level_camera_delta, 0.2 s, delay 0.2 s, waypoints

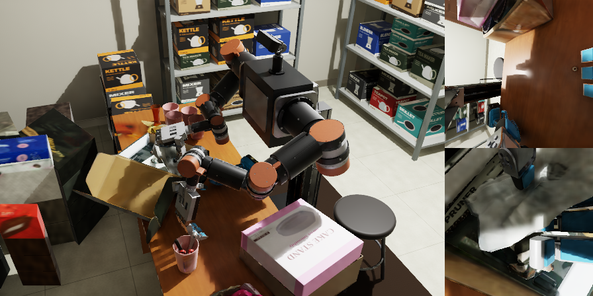R -243 1159 1591, 12 99 2, 90 -10 -42, 3, tips -99 -70 133, -92 -100 128, -55 -97 106, -25 -101 83. L -76 1149 1290, 77 35 53, 2 82 -58, 140, tips -104 38 147, -155 202 129, -123 216 130, -93 232 128. Camera 1305, 0 56 83, 100 0 0

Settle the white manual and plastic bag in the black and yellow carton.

R500500500499500500497t500498499i500499500m506512480 L500500500501499500502t500500500i501499501m501499501r501499501
